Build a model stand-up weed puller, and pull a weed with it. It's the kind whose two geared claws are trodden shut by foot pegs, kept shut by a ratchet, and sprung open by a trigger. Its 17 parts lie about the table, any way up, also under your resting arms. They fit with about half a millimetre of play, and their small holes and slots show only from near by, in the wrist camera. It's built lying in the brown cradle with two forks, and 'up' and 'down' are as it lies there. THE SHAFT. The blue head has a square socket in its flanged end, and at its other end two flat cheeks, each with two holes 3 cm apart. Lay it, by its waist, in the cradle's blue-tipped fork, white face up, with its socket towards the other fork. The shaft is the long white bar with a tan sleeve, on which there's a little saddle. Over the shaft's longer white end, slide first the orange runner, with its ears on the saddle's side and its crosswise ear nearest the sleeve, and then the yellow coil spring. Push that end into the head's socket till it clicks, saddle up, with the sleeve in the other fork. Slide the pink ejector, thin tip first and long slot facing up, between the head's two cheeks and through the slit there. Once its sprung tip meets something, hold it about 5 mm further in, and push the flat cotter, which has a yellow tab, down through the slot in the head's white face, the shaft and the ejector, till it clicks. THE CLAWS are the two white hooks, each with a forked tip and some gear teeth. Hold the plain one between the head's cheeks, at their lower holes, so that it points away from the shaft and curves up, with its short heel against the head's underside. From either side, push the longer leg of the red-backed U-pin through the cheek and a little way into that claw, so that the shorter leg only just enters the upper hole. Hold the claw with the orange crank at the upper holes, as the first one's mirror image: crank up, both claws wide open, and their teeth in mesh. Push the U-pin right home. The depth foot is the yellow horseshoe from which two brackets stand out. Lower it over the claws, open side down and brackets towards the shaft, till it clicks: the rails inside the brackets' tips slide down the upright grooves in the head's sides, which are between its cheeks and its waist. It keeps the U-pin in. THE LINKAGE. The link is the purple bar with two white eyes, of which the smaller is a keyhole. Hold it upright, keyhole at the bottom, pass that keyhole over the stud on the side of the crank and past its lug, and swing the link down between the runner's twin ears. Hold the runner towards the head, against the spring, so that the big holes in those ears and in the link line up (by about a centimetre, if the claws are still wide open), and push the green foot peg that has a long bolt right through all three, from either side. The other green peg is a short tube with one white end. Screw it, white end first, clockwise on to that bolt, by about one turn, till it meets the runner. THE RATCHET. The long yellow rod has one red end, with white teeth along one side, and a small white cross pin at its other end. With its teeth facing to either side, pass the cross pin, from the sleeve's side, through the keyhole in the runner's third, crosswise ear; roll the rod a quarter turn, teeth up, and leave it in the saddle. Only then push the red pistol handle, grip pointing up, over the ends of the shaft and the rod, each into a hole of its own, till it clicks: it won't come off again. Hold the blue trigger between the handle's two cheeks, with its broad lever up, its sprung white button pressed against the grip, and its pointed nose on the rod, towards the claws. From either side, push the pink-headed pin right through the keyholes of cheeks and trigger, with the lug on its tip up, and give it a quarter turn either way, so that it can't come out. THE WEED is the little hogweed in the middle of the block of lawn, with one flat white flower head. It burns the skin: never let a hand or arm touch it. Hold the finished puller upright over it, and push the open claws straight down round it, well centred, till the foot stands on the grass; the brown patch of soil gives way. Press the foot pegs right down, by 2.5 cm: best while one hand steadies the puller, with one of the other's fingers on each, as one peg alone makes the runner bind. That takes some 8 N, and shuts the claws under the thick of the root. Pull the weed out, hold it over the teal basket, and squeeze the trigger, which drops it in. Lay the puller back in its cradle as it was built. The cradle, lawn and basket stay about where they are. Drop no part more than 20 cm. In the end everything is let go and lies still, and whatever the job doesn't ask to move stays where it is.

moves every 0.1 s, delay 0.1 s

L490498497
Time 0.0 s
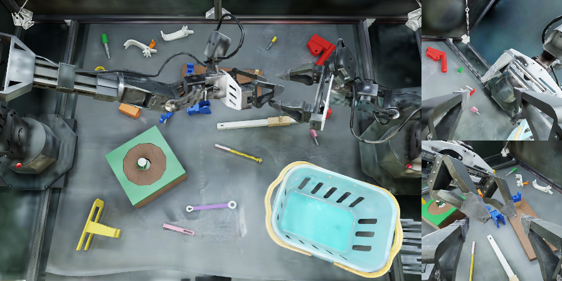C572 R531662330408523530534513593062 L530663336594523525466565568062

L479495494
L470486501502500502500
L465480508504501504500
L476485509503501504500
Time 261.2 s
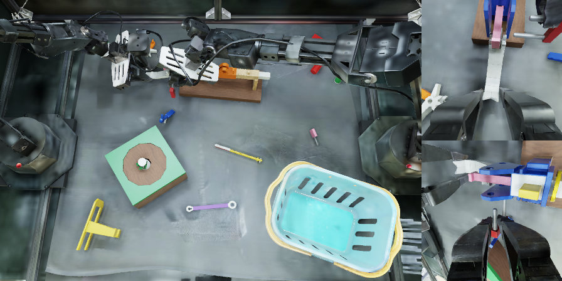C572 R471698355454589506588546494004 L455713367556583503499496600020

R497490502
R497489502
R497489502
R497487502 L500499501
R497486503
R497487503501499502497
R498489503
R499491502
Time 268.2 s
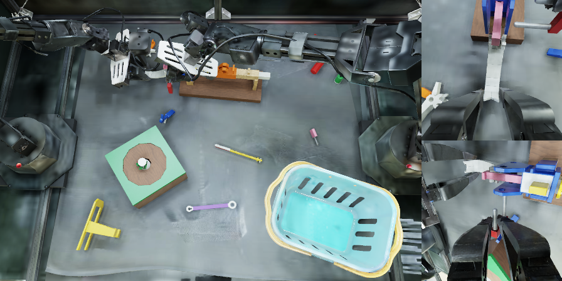C572 R470694356452588506587548495004 L454713368552585501501498600019

hold
hold
hold
hold
hold
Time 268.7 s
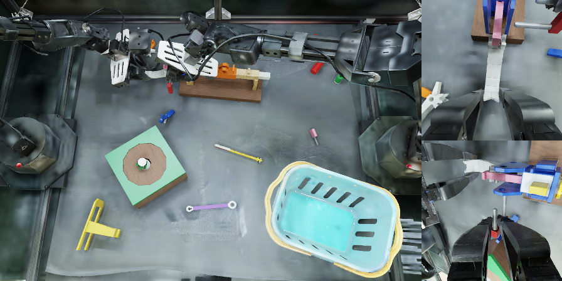C572 R470694356452588506587548495004 L454713368552585501501498600019

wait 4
L502499502
L503499503
L503500502
L502500501
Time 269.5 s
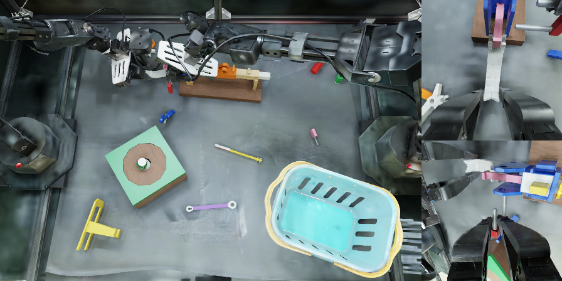C572 R470694356452588506587548495004 L455713368552585501501498600019

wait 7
L500500499
hold
hold
hold
hold
L501499500
L502499500
L502499499
L503498500
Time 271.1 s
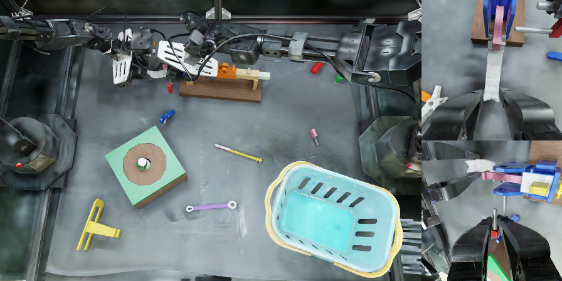C572 R470694356452588506587548495004 L456713368552585501502498600019

L505498500
L506497500
L507497500
L507497500
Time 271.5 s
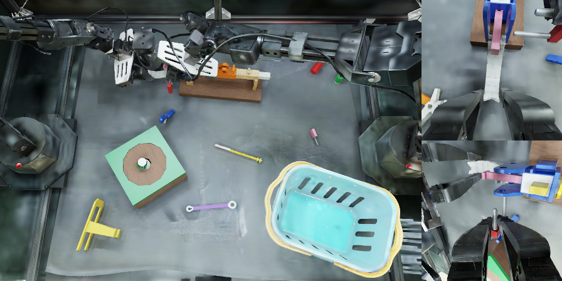C572 R470694356452588506587548495004 L457713367552585500501499600019

L507496501
L507496501
L504498501
L503499501
